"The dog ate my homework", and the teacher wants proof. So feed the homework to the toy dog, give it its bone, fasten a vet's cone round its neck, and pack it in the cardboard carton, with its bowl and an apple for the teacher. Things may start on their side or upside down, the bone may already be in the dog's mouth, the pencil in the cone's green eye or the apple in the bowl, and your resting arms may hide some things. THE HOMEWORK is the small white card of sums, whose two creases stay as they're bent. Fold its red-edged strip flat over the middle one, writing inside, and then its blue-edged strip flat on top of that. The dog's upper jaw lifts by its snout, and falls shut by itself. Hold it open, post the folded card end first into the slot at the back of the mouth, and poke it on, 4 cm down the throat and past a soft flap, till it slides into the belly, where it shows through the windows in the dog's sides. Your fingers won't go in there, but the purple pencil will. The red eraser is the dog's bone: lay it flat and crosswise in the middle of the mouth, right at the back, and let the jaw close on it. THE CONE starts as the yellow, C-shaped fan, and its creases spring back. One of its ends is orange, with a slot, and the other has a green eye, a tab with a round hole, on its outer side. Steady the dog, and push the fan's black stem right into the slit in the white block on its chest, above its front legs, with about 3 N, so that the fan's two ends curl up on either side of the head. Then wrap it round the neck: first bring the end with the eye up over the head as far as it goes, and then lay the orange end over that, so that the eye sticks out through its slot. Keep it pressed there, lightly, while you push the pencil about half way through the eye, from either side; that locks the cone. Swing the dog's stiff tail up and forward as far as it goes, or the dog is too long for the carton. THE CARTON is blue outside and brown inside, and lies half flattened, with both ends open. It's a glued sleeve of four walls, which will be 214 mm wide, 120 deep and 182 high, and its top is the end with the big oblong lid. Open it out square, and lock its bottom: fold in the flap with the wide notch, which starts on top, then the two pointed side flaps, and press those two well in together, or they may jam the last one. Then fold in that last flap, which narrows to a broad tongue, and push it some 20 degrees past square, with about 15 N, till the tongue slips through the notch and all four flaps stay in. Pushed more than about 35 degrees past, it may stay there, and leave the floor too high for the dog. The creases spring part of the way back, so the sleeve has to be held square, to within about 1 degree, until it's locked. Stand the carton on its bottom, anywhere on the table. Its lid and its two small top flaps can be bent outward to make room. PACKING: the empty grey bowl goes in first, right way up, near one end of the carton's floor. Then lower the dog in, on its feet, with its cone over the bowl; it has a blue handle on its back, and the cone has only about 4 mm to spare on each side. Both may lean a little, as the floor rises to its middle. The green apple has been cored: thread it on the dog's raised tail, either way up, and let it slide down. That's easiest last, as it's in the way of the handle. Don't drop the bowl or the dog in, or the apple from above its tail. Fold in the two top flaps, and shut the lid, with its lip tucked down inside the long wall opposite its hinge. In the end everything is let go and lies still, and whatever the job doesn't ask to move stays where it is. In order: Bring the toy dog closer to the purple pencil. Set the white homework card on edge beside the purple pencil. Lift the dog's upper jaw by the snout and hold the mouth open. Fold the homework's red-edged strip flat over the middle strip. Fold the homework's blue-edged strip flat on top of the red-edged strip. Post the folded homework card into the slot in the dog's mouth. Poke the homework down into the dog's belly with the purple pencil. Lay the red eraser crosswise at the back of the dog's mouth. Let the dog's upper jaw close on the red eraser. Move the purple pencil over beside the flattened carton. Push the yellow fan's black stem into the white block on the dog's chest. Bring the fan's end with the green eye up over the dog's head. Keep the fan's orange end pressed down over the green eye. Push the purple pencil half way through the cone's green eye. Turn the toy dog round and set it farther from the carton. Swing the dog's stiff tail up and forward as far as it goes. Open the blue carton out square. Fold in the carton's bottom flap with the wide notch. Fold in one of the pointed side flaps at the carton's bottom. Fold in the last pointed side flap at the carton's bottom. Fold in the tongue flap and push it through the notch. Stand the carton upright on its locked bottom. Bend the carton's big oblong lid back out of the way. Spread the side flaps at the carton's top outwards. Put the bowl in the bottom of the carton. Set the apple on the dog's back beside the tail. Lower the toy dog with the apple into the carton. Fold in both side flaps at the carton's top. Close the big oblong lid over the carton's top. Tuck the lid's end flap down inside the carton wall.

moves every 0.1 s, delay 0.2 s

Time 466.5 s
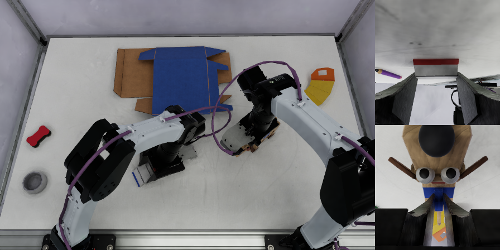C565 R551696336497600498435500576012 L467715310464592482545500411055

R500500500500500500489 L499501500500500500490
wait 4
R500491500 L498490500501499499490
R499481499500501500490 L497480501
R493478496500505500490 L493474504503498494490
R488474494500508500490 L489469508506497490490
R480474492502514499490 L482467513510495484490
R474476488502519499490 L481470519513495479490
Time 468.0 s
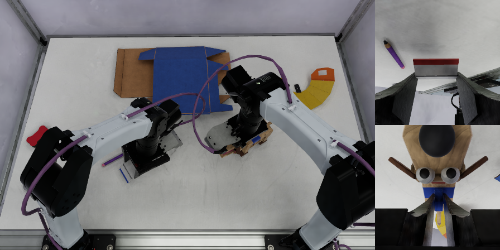C565 R541690330495600497449500586012 L457707312482598489554500416055

R469491483500533497490 L491489530520499473490
R469493483500533497490 L491489531522500473490
R468494483500533497490 L492489532523500473490
R468494483500533497490 L492489533524500473490
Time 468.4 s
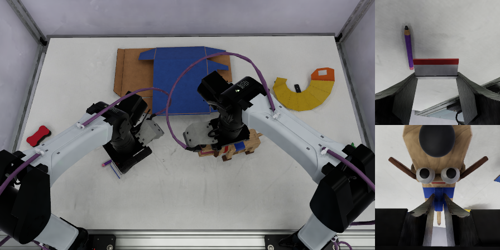C565 R530687324494600499473499596012 L449705316504600502561499420055

R467494483500533497490 L492488535525500474490
R467496483501533497490 L492487536526501474490
R468498482501533497490 L492486536527501475490
R468498482501533496490 L492484537528501475490
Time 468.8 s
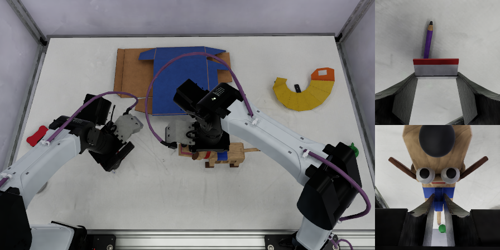C565 R518687318493600499500501600012 L442706320524595518566498425055

R469499484501532496490 L492483538530501476490
R468500485502532496490 L491484538530502477490
R473502487502529496490 L489486537531502478490
R477503488502527496490 L486487537532501480490
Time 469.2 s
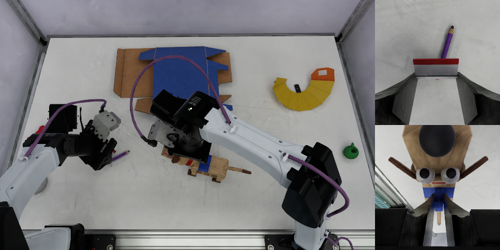C565 R506687311493600499528503596012 L436706324542583537572495430055

R482505492502522496490 L485489535532501481490
R486507495502518496490 L486488533531501481490
R491510499503513497490 L485489534531501483490
R494512503503509497490 L484492530529500485490
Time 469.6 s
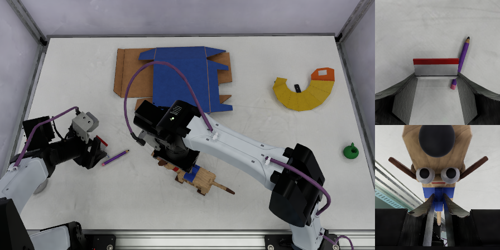C565 R498690305495600499550503586012 L430707331556559558575494434055

R496510505504505498490 L490488525524501489490
R499512505503503497490 L492482526524502492490
R502513504502501497490 L492481524522502495490
R503513503502500496490 L493485520519502495490
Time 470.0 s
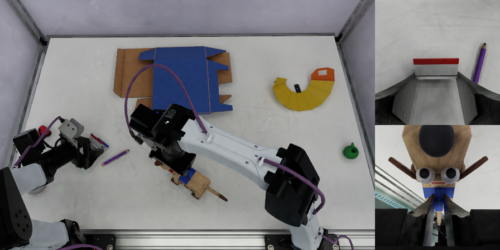C565 R496692305494600500556503583012 L426711334560544567577492437055

R502512503502500497490 L493486517517502496490
R502509504502500497490 L494485515514502498490
R501507504502500497490 L494487513513501498490
R502505503502500497490 L493490512512501498490
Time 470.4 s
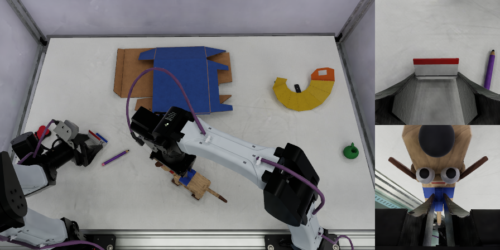C565 R496695305495600500557503582012 L425711337561533572577495437055

R502505503502500497490 L493492511512501498490
R503504503502500496490 L494492510510501499490
R503504503502500496490 L495492508508500500490
R503504503502500496490 L496492507506500501490
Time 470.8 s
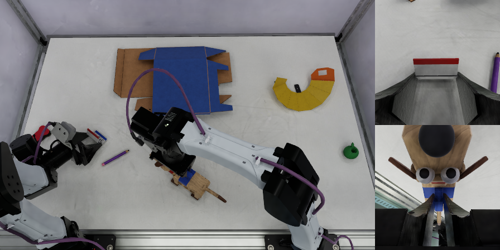C565 R496695305494600501557503582012 L424711339562526574577497436055

R503504503502500496490 L496492507505500501490
R503503503502500496490 L496492507505500501490
R503503503502500496490 L496492507505500501490
R503503503502500497490 L496492506505500501490
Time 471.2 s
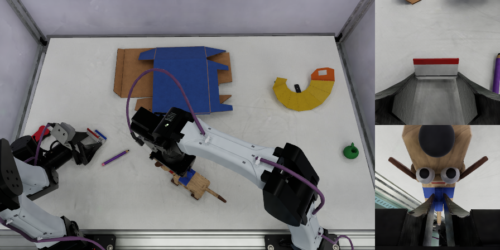C565 R496695305495600501557503582012 L424711339562524574577497436055

R503503503502500497490 L496492506505500502490
R503503503502500496490 L496492506505501502490
R503503503502500496490 L495492506505501502490
R503503503502500496490 L496492506505501502490
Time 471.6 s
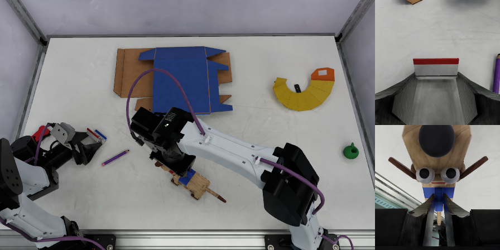C565 R496695305495600501557502582012 L424711339562524575577497437055

R503503502502499496490 L496492506505500502490
R503503502502499497490 L496492506504501502490
R503503503502499497490 L496492506505501502490
R503503503501500497490 L496492506505501502490
R503503503501500497490 L496492506504500502490
R503503502501500497490 L496492506504500502490
R503503502501500497490 L496492506504501502490
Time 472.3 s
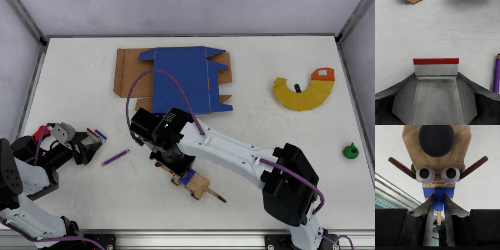C565 R496695305495600502557502582012 L423711339562524575577497437055

R503503502501500497490 L495492506505501502490
R503503502501500497490 L496492506505501502490
R503503502501500497490 L496492506504501502490
R503503502501499497490 L496492506504500502490
R503503502 L496492506504500502490
R503503502 L496492506504500502490
R503503503 L495492506505501502490
R503502503 L496492506505501502490
R503502502 L496492506504501502490
R503502502 L496492506504501502490
R503502502 L496492506504501502490
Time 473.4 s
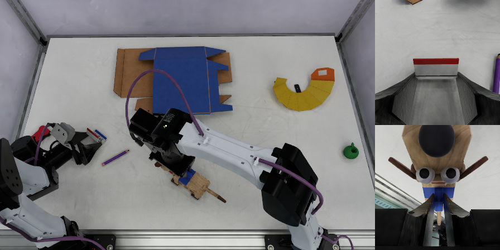C565 R496695305496600502557501582012 L423711339562524575577497437055

R503502502 L496492506504501502528
R503502502 L496492506504501502528
R503502502 L496492506504501502523
R503502502 L496491507505501502500
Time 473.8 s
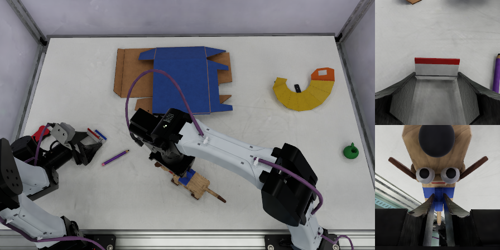C565 R496695305496600502557501582012 L424711339562524574577496437069

R503502502 L496491507505501502500
R503502502 L497492506504501501500
R503502502 L499493504504501501500
R503502502 L499485504503500501500
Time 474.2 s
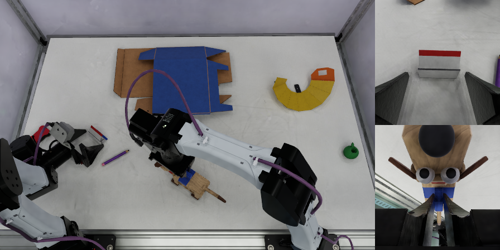C565 R496696305496600502557501582012 L423711340562524575577497437082

R503502502 L499476504
R503502502 L499474504500498501500
R503502502 L499479503495495500500
R503502502 L499490501488490498500
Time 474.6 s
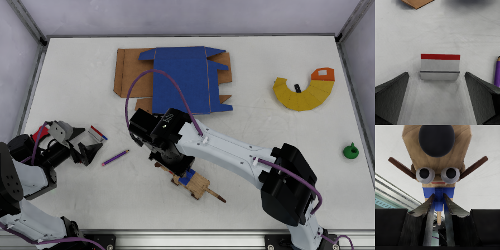C565 R496696305496600502557501582012 L422707340562523575578500437082

R503502502 L499498500481486496500
R503502502 L499501500477482495500
R503501502 L498502500475480496500
R503501502 L496503500474478496500
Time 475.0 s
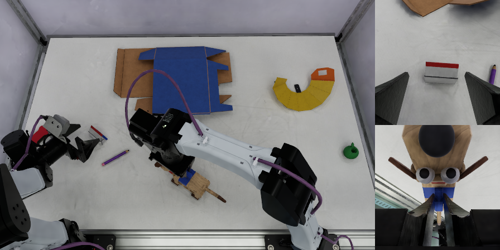C565 R496696305496600502557501582012 L422701340556528578582497442082

R503501502 L495506499474477496500
R502501502 L494507498473477496500
R502501501 L493508498473476496500
R501501501 L493506498474476497500
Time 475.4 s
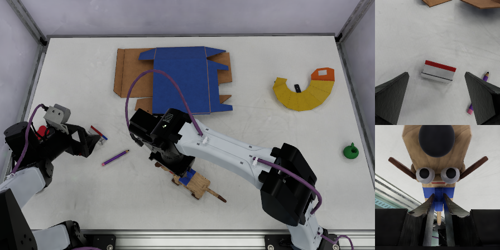C565 R496696305497600502557500582012 L422700340544542579590485458082

R502501501 L493505498475476497500
R501501501 L493505497476476498500
R501501501 L493504497476476498500
L493504497476476498500
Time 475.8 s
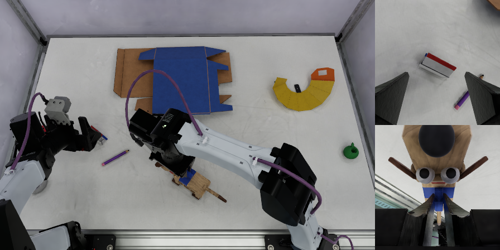C565 R496696306497600502557500582012 L422700340531559574595475480082

L493505497476476498500
L494508496476476498500
L495511495475476499500
L495511494475476499500
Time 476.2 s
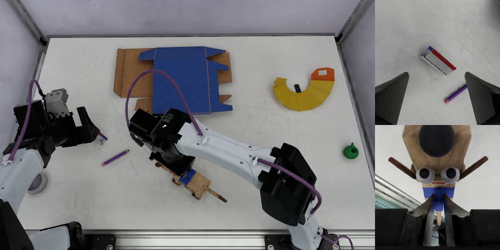C565 R496696306497600502557500582012 L420700340518575564596472506082

L495509495476476499500
L494509495476476499500
L495509494476477500500
L496510494476477500500
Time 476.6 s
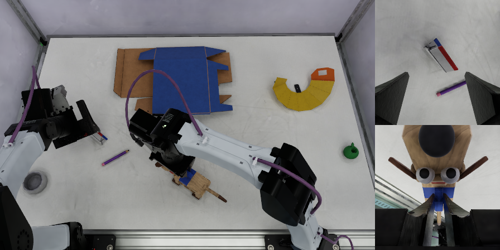C565 R496696306497600502557500582012 L420701339509587549592473530082

L497510493476478500500
L498511492476478500500
L497511491476478501500
L498511491477478501500
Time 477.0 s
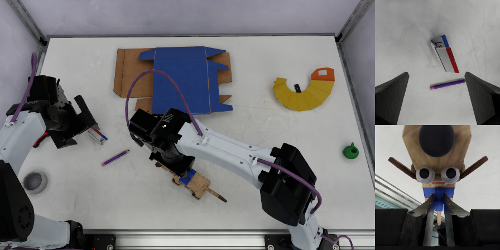C565 R496696306497600502557500582012 L419702339505594533585478548082

L498511491477479501500
L499511491480482502500
L499511492482484502500
L499510491485488502500
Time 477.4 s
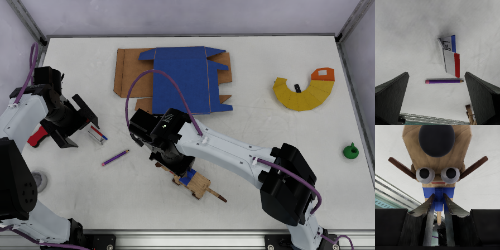C565 R496696306497600502557500582012 L419704339503599515574488566082

L499509493488490503500
L498507495491493503500
L498505496494496503500
L498504497495497504500
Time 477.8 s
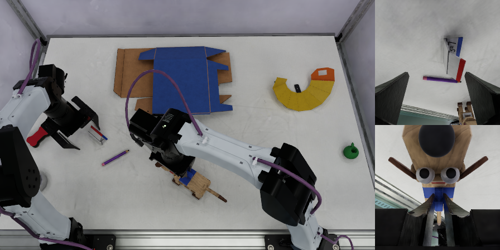C565 R496696306497600502557500582012 L419706337503600504567495574082

L498504498496498504500
L498505499497498504500
L497505500497498504500
L498505500497498504500
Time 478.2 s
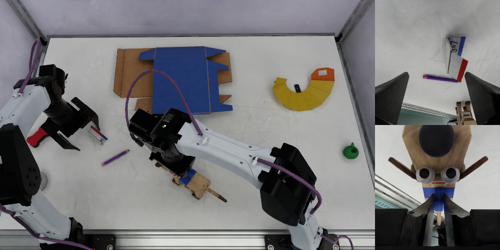C565 R496696306497600502557500582012 L419706337503600502566496575082

L498505500497498503500
L498505500497499503500
L497505500497499503500
L498505500497499503500
L499505500497499503500
L499505500497499503500
L499505500497499503500
L499505500497499503500
L499505500497499503500
L498504499497499503500
L498503499498499503500
hold
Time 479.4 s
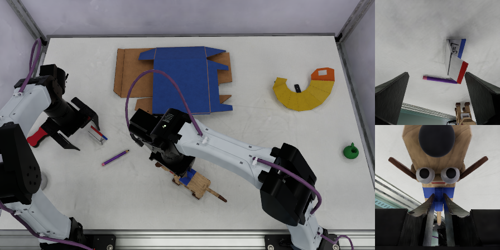C565 R496696306497600502557500582012 L418707337502600500565498576082

hold
hold
hold
L494499494
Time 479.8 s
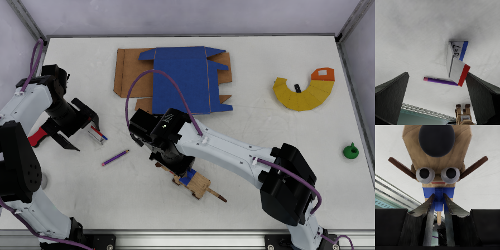C565 R496696306497600502557500582012 L418708337501600499564500577082

L489500489
L484500484
L482500480
L484499482
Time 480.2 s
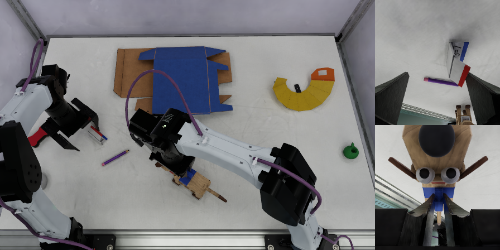C565 R496696306497600502557500582012 L418708336500600499564501577082

L489497488
L494497493502503500500
L500498497502503500500
L503499500502503500500
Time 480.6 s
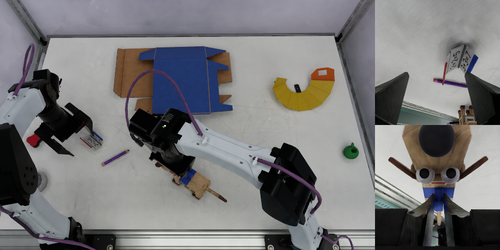C565 R496696306497600502557500582012 L414708333500600497563502578082

L505499502502503500500
L506499505502503500500
L505499505
L504499507
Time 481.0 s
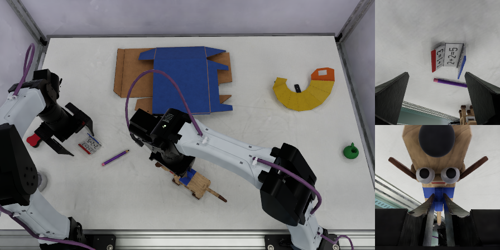C565 R496696306497600502557500582012 L414708333500600497564502577082

L504499508
L505500509
L504501507
L503502505
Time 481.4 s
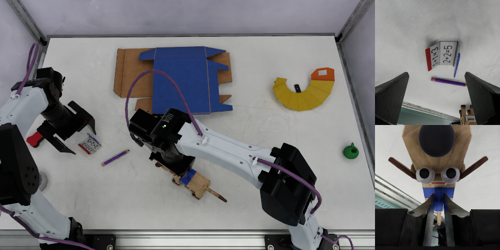C565 R496696306497600502557500582012 L416708335500600498565501576082

L501501503
L500501502
L500501502
L500501502
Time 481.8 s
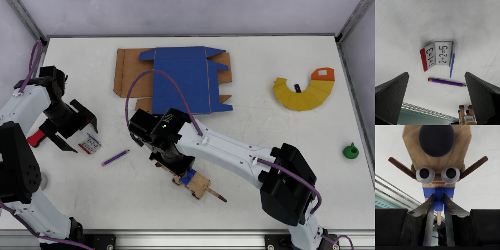C565 R496696306497600502557500582012 L417708336500600498565501576082

L500501502
L500500502
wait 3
L500507503500500500484
L501512504500499500484
L501513505500499500489
L501514505
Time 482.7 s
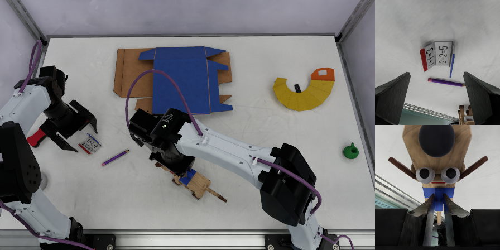C565 R496696306497600502557500582012 L417708336500600498565501576072

L501512504
L500512502
L500511500
L500512498
